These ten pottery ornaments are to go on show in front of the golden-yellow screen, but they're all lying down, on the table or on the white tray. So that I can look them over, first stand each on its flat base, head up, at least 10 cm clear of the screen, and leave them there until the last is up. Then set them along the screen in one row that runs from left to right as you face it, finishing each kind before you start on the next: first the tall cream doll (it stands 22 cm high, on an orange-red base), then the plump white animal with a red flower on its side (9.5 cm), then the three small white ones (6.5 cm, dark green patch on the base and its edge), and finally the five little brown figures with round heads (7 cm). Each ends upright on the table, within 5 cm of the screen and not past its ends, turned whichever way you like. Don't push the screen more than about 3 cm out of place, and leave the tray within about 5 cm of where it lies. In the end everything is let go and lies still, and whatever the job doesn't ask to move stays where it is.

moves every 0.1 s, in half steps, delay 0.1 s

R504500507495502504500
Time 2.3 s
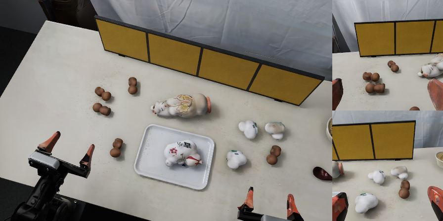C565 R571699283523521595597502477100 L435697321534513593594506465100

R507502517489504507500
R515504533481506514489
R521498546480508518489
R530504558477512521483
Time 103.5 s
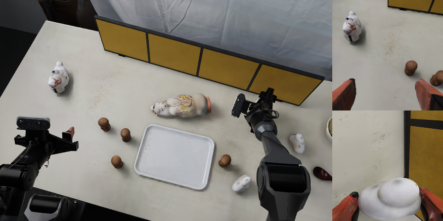C565 R589734365538578550530439573072 L424692328507565576599502490069

R459486526549502565500
R448486514542500569500
R438484500533498574500
R431482490525496576500
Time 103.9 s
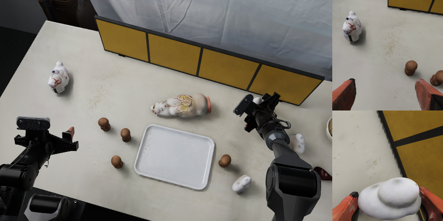C565 R584736368512571570557438554072 L424692328507565576599502490069

R425482477517494578500
R423482467511492580500
R422482459503492580500
R423478453498492577500
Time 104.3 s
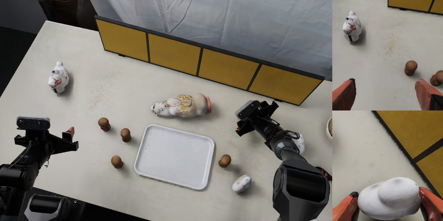C565 R573736363482565574577462551072 L424692328507565576599502490069

R431478451494492570500
R437480451493492564500
R453494465495494549500
R467510476497496536500
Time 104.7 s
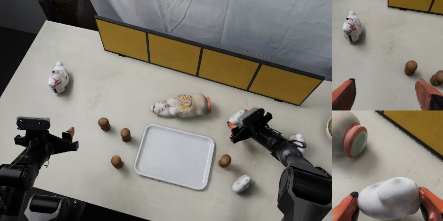C565 R563735355458557571584494555072 L424692328507565576599502490069

R480518487499498521500
R488522495501500512500
R494514502502502506500
R497510503
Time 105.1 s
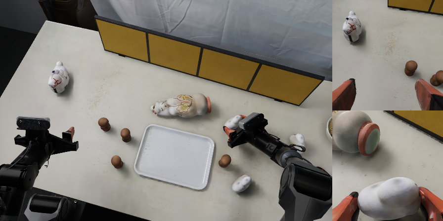C565 R560738352451554569583504556072 L424692328507565576599502490069

R497510503
R495512504
R495510504504500505500
R495506504504500505500
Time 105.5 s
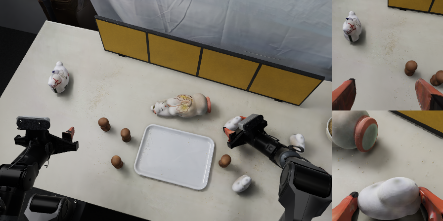C565 R561741352452554569583504555072 L424692328507565576599502490069

R494506502
R496506501
R496506501499500504528
R496506501499500504528
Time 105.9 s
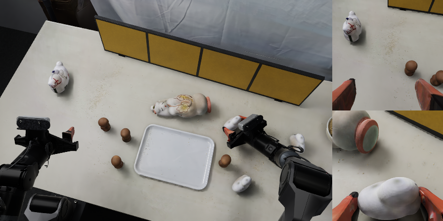C565 R560741353451552570583503556077 L424692328507565576599502490069

R496504501499500504517
hold
R499494502
R499496502
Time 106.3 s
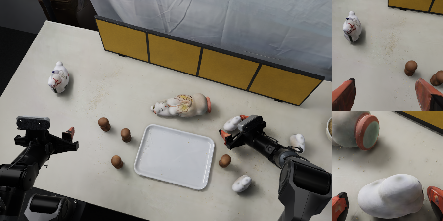C565 R560742352450553569583505556099 L424692328507565576599502490069

R501496502
hold
hold
hold
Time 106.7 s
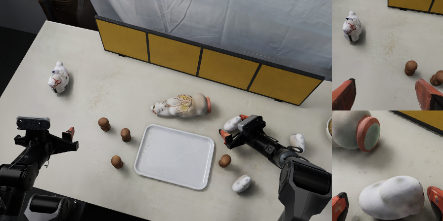C565 R560742352450552569583505556099 L424692328507565576599502490069

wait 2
R505470496 L522488521493514504505
R510440491 L545476542488526508505
R531398492506510492500 L574464565485540512508
R550372493512520484500 L591462577483550513506
